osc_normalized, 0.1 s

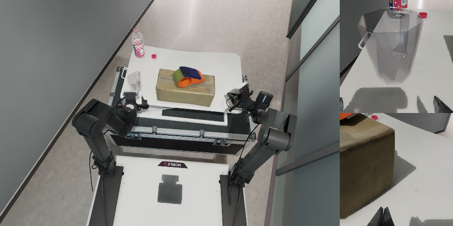R 413 -273 97, 68 66 -32, 69 -72 0, 0. L 376 237 55, 95 12 -29, 12 -99 -1, 87. Camera -187 5 935, 48 3 -88, 8 -100 1

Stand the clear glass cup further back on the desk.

[0.000, 0.000, 0.000, 0.000, 0.000, 0.000, 1.00, 0.078, 0.006, -0.005, 0.000, 0.000, 0.000, -1.00]
